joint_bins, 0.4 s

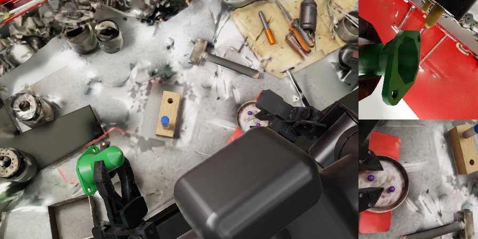R joints 46 -22 -1 -142 15 58 34, 205 -239 64, 36 23 -90, 55 -83 1, 29. L joints 37 27 -22 -105 127 15 -59, 285 155 241, 91 -15 38, -19 67 72, 50. Camera 99 71 1203, 19 -11 -98, -49 -87 0

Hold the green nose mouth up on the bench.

128 128 128 128 128 128 128 70 137 136 134 119 86 97 137 17
